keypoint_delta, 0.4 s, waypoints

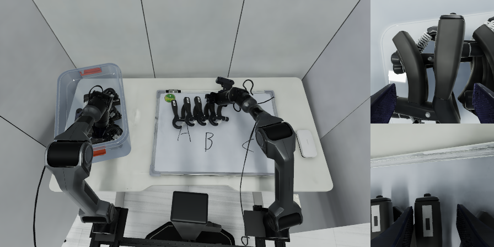R 122 907 613, -35 82 45, 92 38 2, 43. L -366 845 424, -33 94 -4, -11 0 99, 76. Camera 961, -1 88 47, 100 1 0

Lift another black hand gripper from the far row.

R494507503537516498457483497 L508402480534480557494517570
